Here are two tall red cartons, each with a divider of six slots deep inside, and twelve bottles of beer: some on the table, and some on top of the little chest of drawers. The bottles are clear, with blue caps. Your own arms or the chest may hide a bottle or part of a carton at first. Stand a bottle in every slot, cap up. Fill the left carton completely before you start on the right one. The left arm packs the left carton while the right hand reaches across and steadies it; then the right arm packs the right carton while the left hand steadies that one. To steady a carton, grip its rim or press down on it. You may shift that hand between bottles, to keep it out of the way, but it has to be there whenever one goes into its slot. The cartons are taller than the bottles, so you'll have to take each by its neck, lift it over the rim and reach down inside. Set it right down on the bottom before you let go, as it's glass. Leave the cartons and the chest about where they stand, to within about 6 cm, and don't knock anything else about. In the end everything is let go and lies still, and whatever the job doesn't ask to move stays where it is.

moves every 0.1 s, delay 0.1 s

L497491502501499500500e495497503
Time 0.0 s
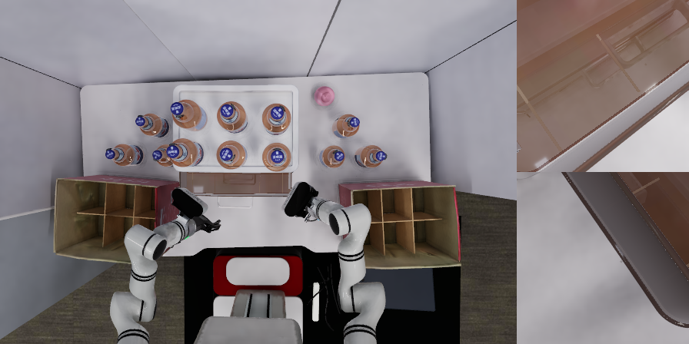C592 R523813223476597505549507587063e553748170 L454809211526596506582481446062e416750162

L488470506502495499500e482490510
L477447507503493499500e469480517
L470438503505494502500e463473520
L470445496505497504500e466472517
L477464493503500504500e477479511
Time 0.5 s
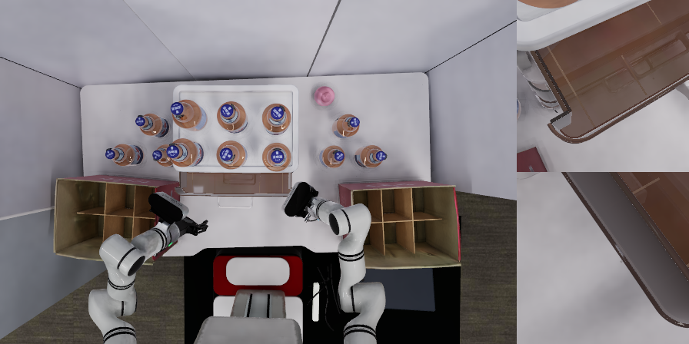C592 R523813223476597505549507587063e553748170 L444786212525596514587484454062e406744167

L488485496e490490505
L497496499
hold
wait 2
L497491511503500500500e498494505
L491464538509503497500e491478516
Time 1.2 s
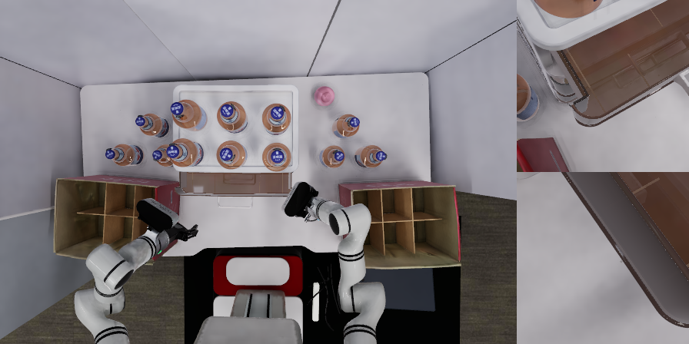C592 R523813223476597505549507587063e553748170 L441781212523596515587487453062e400736171

L488426568519506493500e485457527
L490388582528508489500e483440531
L497364574532511486500e485434527
L503366553530511486500e490439518
L504405528521507491500e494459509
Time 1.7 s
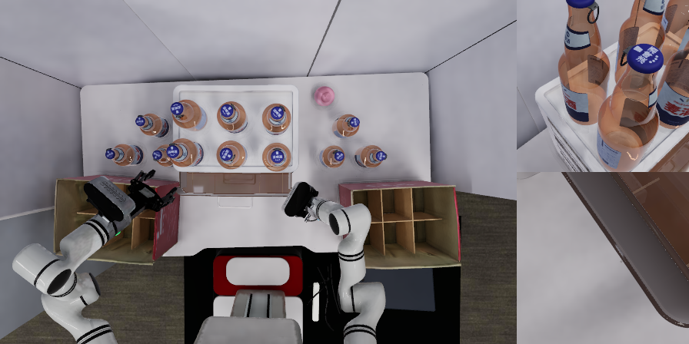C592 R523813223476597505549507587063e553748170 L437727245545575549576497435062e395716181

L502460509509503496500e498483503
L500493502
hold
hold
hold
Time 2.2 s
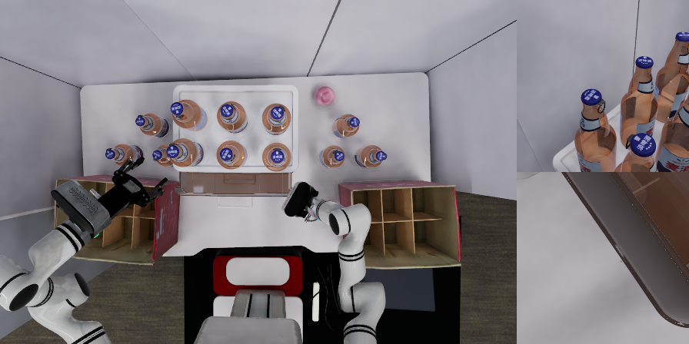C592 R523813223476597505549507587063e554748168 L438717248549569554574500433062e394708183

R500502496501497500500e503502496
R499506486503489501500e512508486
R495510468505480502500e521514472
R488513448505474504500e526517461
R478512433503472507500e525515455
R475507432501476509500e520511459
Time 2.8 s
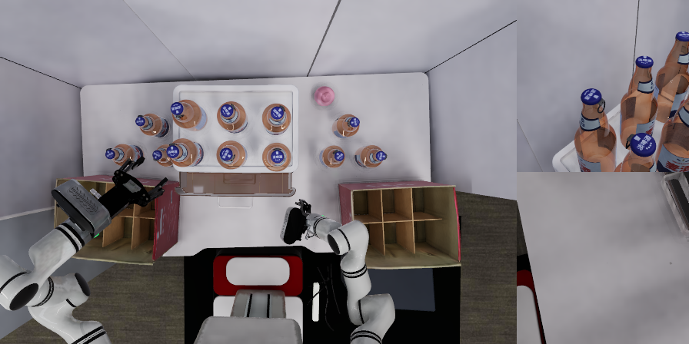C592 R517817204469595502512502599063e561753159 L438717248549569554574500433062e394708183

R482503451500484507500e513506471
R494501479500494503500e505502487
R500500497
hold
hold
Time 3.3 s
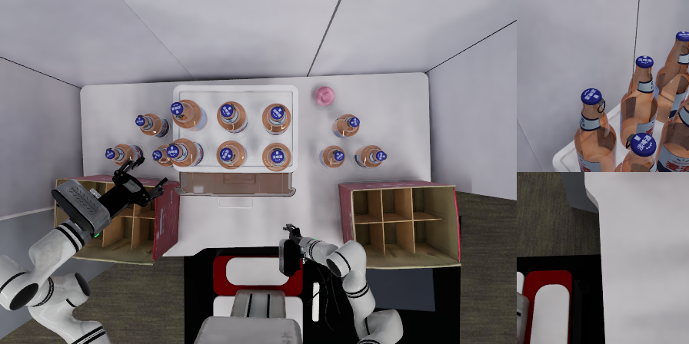C592 R512818192463593497498502600063e565755151 L438717248549569554574500433062e394708183

hold
R495499503501498501500e500499503
R479495508504491504500e499497510
R458488513509481508500e497494520
R438481516513474512500e494491529
R426475515516469514500e491486537
R418470512518466515500e487481542
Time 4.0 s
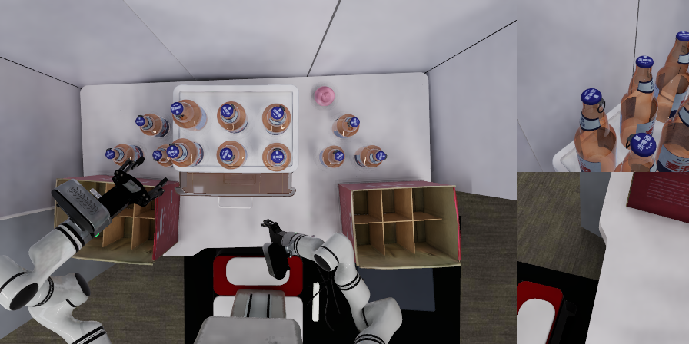C592 R489811197449586497465482592063e562751160 L438717248549569554574500433062e394708183

R416467508520466515500e483476545
R418466504521467515500e479472544
R423466503521470513500e475468542
R430467506522474512500e472465538
R438468509523477511500e472464533
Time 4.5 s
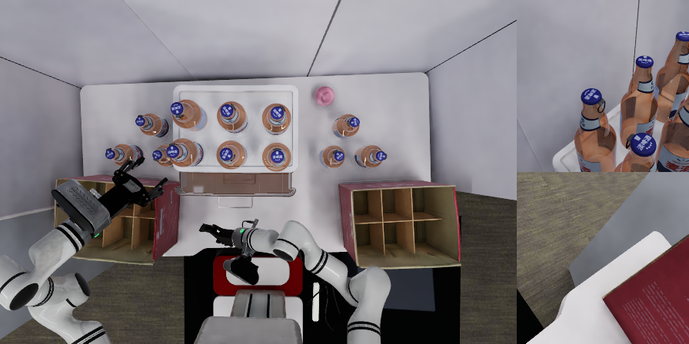C592 R448795199431572492433441546063e552738180 L438717248549569554574500433062e394708183

R447471514522482508500e472465527
R454473518520487507500e473467521
R463476517518490506500e477471515
R474481516514493504500e483478510
R484488511509496502500e489487505
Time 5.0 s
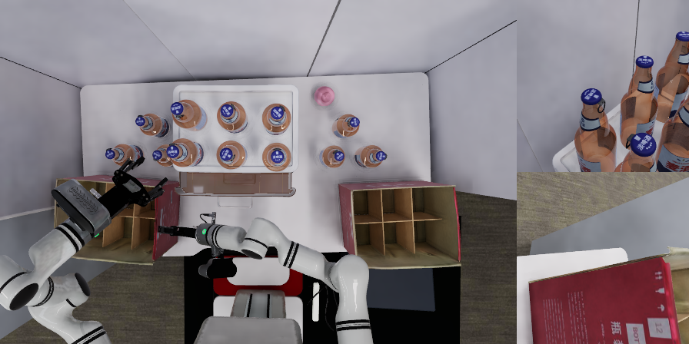C592 R427783206424565498435424507063e541724190 L438717248549569554574500433062e394708183

R494495504503499501500e496494502
hold
hold
hold
hold
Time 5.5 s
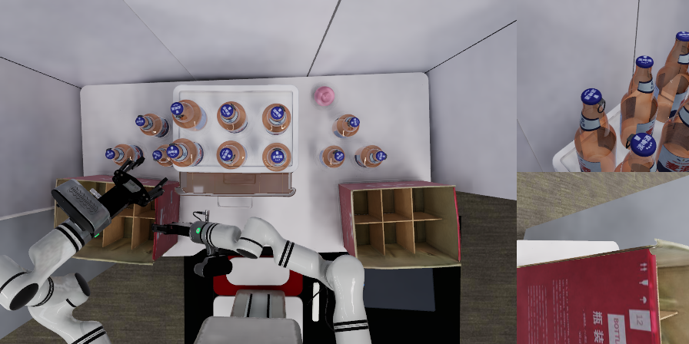C592 R426781207423564499436423504063e539722190 L438717248549569554574500433062e394708183

R498502500500500500494 L504503503500500500491
R497503500500500500494 L507506507500500500491
R496504499 L509507509500500501494
R495504499 L509506510e499501499
R495504499 L510506510e498501499
R494503499 L508506509
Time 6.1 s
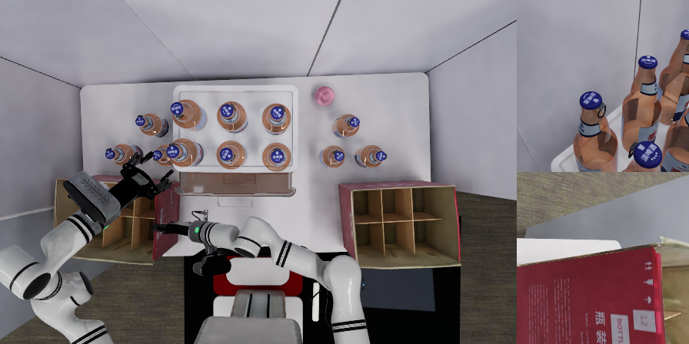C592 R424783207423564499436423504058e537722190 L441721252548569554574500433054e395709183

R494502499 L508507509
R494503499 L509507509
R496502499 L508504507
R494503499 L507504506
R492505500e491497499 L507505507
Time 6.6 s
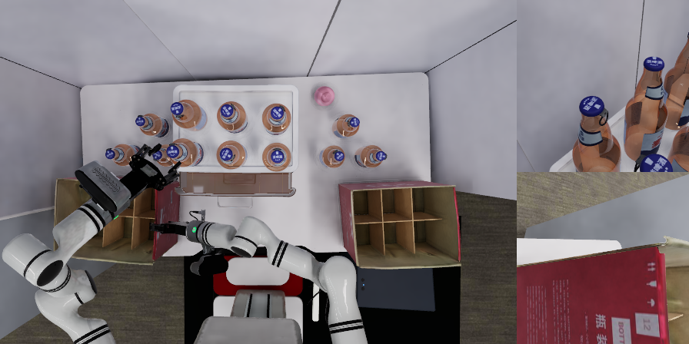C592 R422785207423564499436423504058e535723189 L445724256548569554575500433054e397711184

R491506499e490497499 L508505507
R493506499 L508504507
R494505499 L506503505
R494505498500500500488 L505503504500500500485
R493504499500500500488 L505502505500500500485
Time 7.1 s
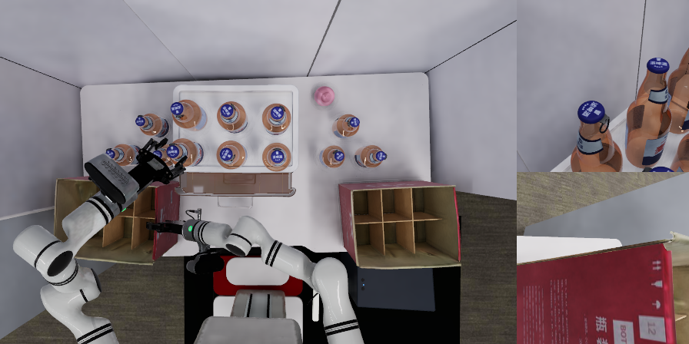C592 R419788207423564500436423504054e531723188 L447727259548569554575500434049e399712185

R495502499500500500492 L504501503500501500491
R498500498499500500460 L503499501501501500460
R499500498499500500460 L502499500501500500460
R499500499500500500466 L501499500500500500472
R499500499500500500478 L500499500500500500473
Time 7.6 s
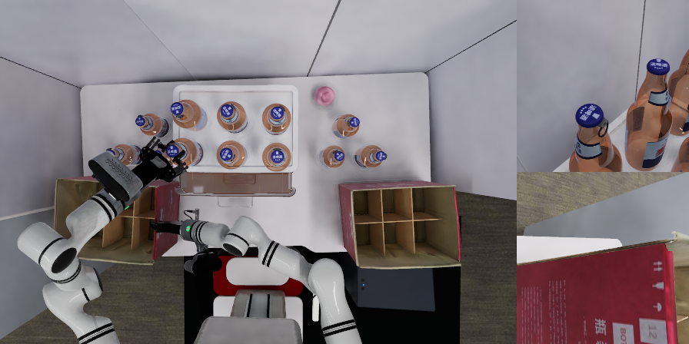C592 R418789207423564499436424504023e530723188 L448727260548569554575500433027e400712185

R499500499500500500478 L500499500500500500473
R499500499500500500478
L500496500
L500494500
L500492500
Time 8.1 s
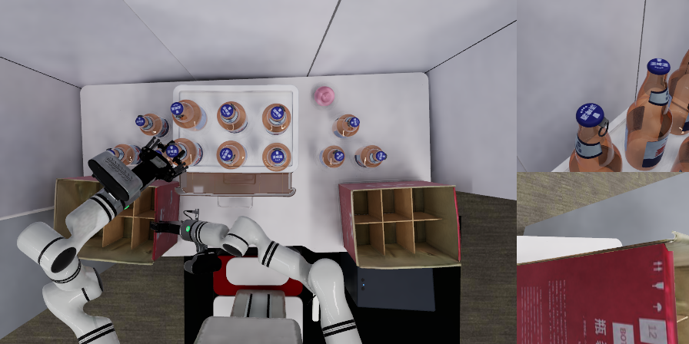C592 R418789207424564500436424504023e529723188 L448727260548570553575500433027e400711185

L501491501
L502489502
Re500494503 L503488503
Re500493503 L504488502
L504489502
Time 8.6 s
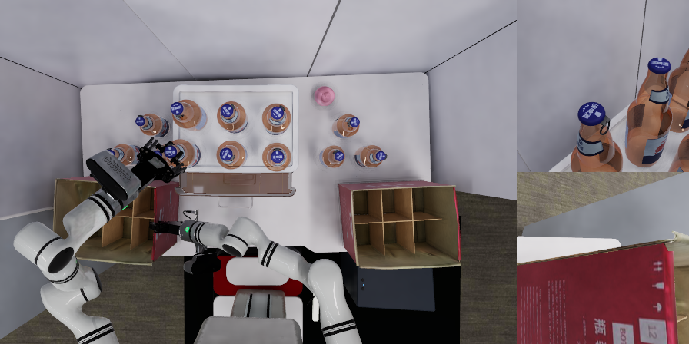C592 R418789207423564499436423504023e529722188 L447726259547571553575500434027e400709186

L503489502
L503489503
L503489502
L503489502
L503490502
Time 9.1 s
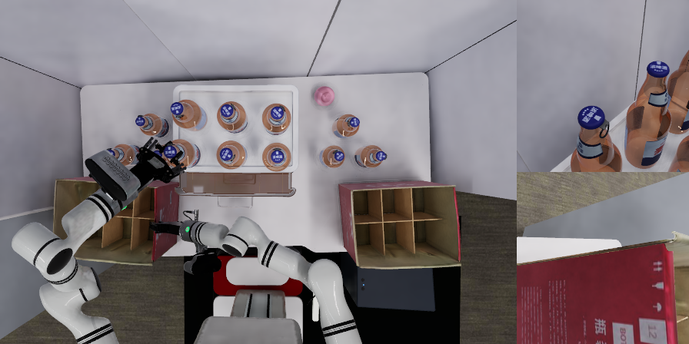C592 R418789207423564499436423504023e529722188 L447725259547571552575500434027e400708186

L503490502
L503489502
L503489503
Re500494503 L503489503502500498490
Re500494503 L503489502502501498490
